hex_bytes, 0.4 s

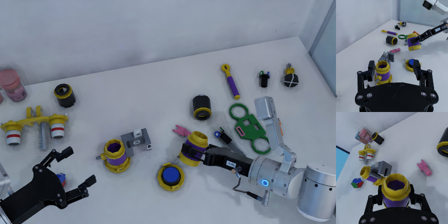R 60 664 335, -79 35 51, 59 67 45, 46. L -167 584 254, 74 9 66, 67 -1 -75, 68. Camera 744, 0 84 54, 100 0 0

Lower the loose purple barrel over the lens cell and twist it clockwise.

6756078EDA3175D51FFD0800800800800800800062
